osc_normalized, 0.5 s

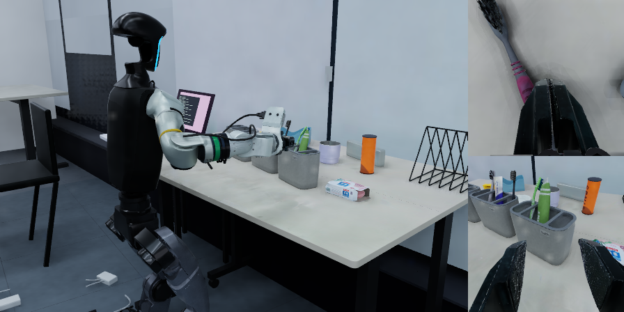R 276 -286 174, 88 46 -15, 46 -89 -2, 45. L 303 393 12, 35 33 -87, 66 -75 -2, 0. Camera -510 -1138 450, 56 78 -27, 81 -59 -1

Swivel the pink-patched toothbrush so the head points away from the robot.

[0.000, 0.000, 0.000, 0.000, 0.000, 0.000, -0.10, -0.294, 0.141, -0.002, -0.003, -0.003, 0.001, 1.00]
